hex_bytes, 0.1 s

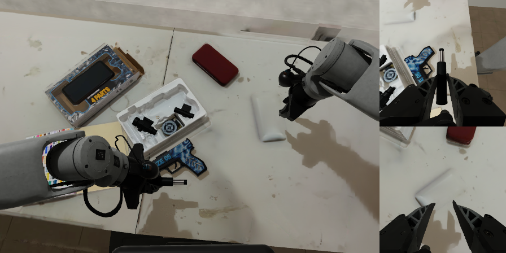R 273 737 343, -15 98 9, 50 -1 87, 47. L -76 720 126, 48 87 -1, -2 1 -100, 23. Camera 806, 0 93 36, 100 0 0

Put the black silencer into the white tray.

8008008008008008006C67DB60883A8AD7C772EF68
